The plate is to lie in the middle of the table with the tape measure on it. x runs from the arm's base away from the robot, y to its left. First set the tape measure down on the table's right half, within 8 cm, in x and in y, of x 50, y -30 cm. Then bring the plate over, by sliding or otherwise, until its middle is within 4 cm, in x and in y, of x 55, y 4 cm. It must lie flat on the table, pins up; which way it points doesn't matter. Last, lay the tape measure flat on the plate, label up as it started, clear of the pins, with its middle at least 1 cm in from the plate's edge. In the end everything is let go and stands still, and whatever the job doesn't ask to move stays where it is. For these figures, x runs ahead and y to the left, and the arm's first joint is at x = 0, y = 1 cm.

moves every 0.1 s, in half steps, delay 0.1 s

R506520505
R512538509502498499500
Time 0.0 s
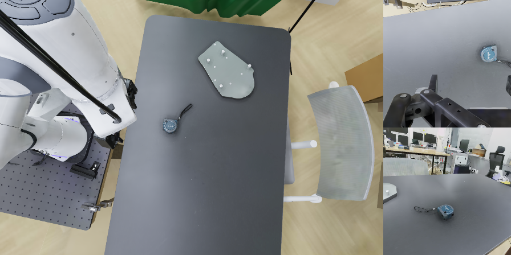C581 R454628270496599484526517595088e337552284

R527578519504494499500
R538612529507490500500
R546644540512486499500
R551662547516482501500
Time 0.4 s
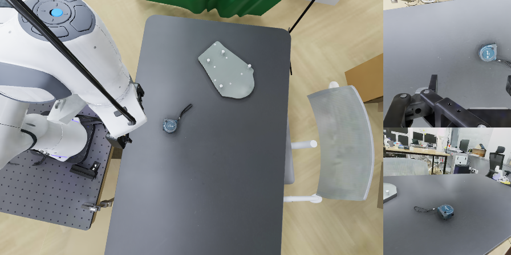C581 R457638272498599484523516596088e341550283

R551668549518480501500
R549668548520478500500
R547664545520478500500
R542662541518478501500
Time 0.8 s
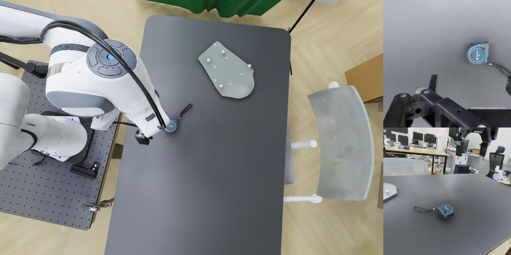C581 R466665278501600491513508599088e360545280

R535658536517482502500
R531656534515484503500
R525640529512488503500
R520628523508492501500
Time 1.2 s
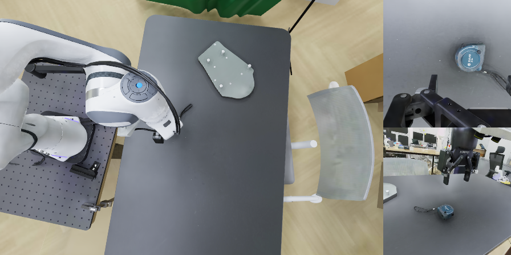C581 R470689282500600498505502600088e382545276

R518596514504494502500
R518568507
R518536501
R516512495
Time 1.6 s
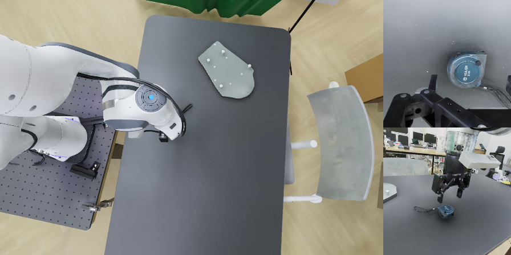C581 R470702284499600501502499600088e397548274

R512500493
R511494491
R508494491
R507494492
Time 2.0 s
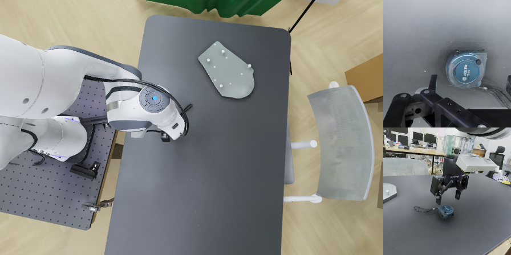C581 R471703285498600501502499600088e400549273

R505494491
R505494491
R505494491
R505494491
R505494491
R507494492
R504496495
R502496496
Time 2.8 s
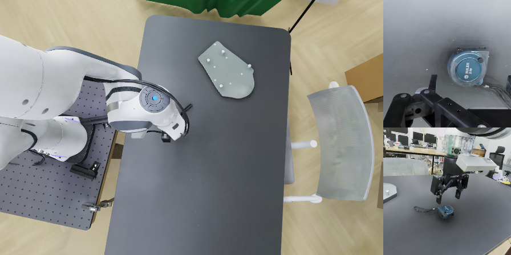C581 R472703284499600500503500600088e400549273

hold
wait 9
R497514502
R495530504
R495552506
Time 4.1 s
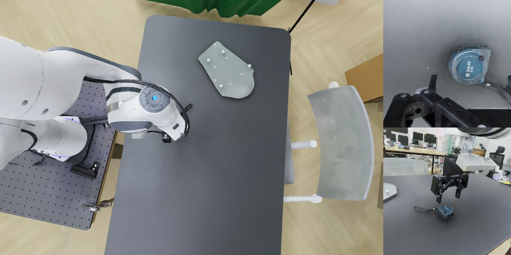C581 R473703283500600500503500600088e400549273

R493574508
R493582510
R494584512
R497574512
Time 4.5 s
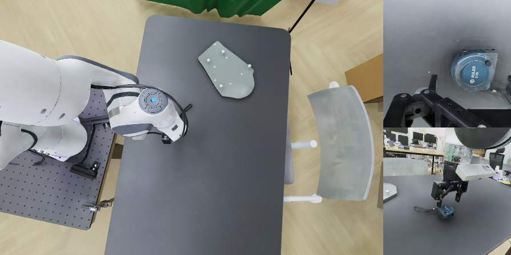C581 R472710283501600499503501600088e406552272

R501564512
R504546512501500502460
R506534511501500502460
R505518509501498502460
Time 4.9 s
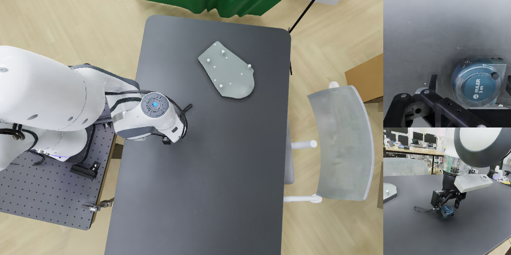C581 R471716283500600500503500600074e412555272

R503508508501498502467
R502502509501498502479
R500498507501498502479
R500480507501498502479
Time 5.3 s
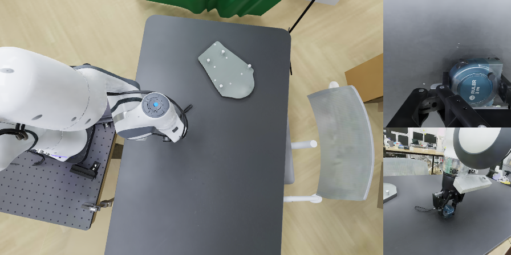C581 R472716283501600500503500600061e412555272

R500460507
R499432498
R496408488
R493408475
R487416467
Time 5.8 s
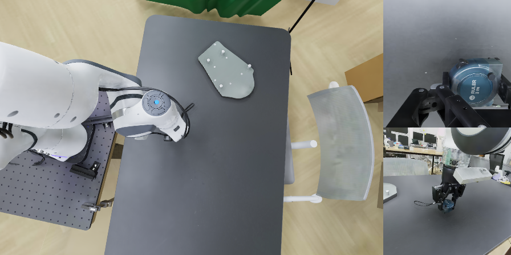C581 R474709283501600500503500600061e407552271

R482446476
R478472491
R478492504
R481500512504498505490
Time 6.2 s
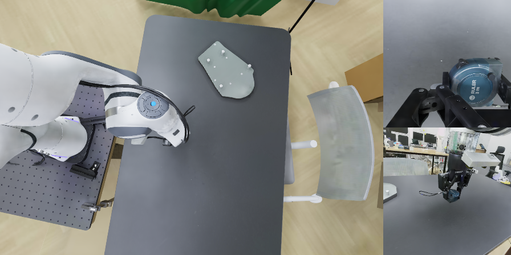C581 R474700278502600498503502600061e397548272

R484502512504498505490
R487500513504498505490
R489500511505498504490
R489500511505498504490
R489500511505498504490
R489500511505498504490
R489500511505498504490
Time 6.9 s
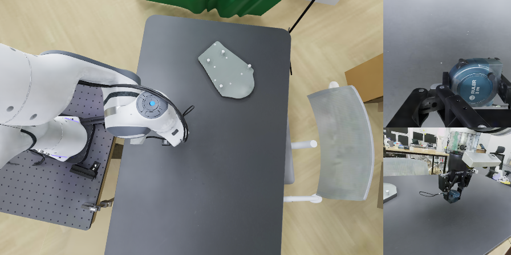C581 R473700278501600499503501600061e397548272

R490500507
R491498505
R491498505
R492498506
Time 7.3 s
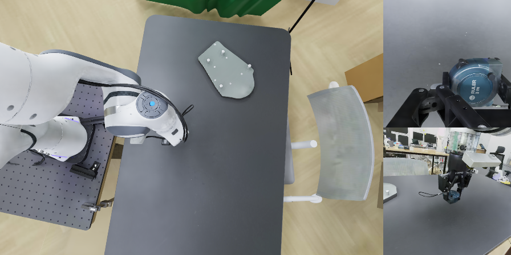C581 R473700279501600499503501600061e397548273

R492498506
R492498506
R492498506
R492498506
R494498505
R496498501
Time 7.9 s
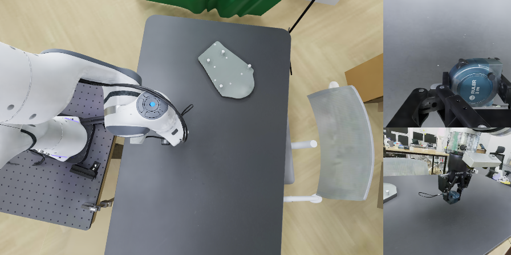C581 R473700279500600500503500600061e397548273

R497496500
hold
hold
hold
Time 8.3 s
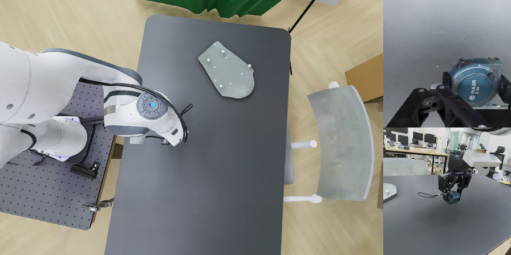C581 R472700279500600501502499600061e397548273

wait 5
R501492482500498500490
R503484465500494500490
R504470424498488501490
R507460391497482500490
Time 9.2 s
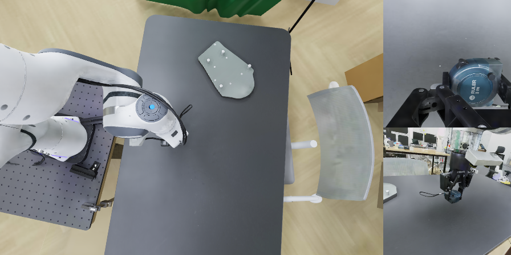C581 R472699277500600501500499600061e395547272

R509460357499472498490
R511464337499466498490
R514478328500458500490
R516490324500454500490
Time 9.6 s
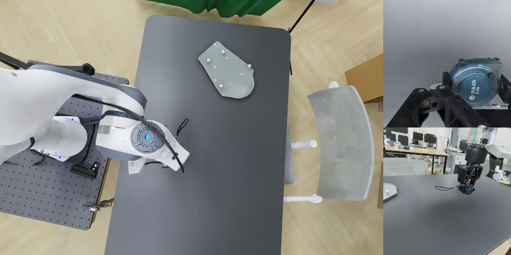C581 R472692253500600500482500598061e390546269

R521500325501450502490
R523508323501450502490
R527516322502448503490
R529524318501448504490
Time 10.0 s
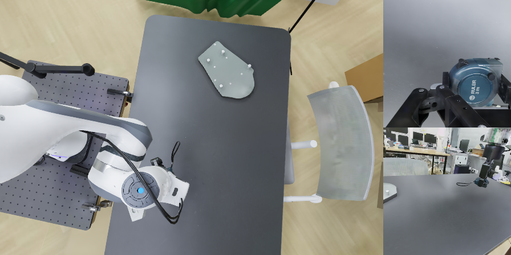C581 R472689230502600500460501592061e390546265

R531528314501450504490
R532530312501452504490
R530538313501458504490
R528546314501462504490
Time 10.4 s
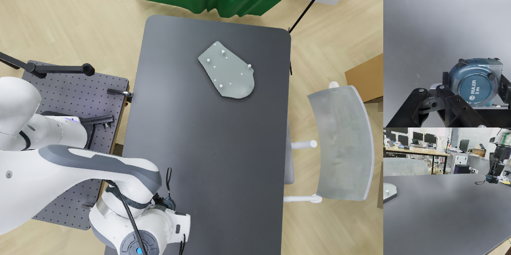C581 R473688204502600500437501578061e396549256

R525578336501470504490
R524606358501478504490
R521632400502488506490
R520644431501494504490
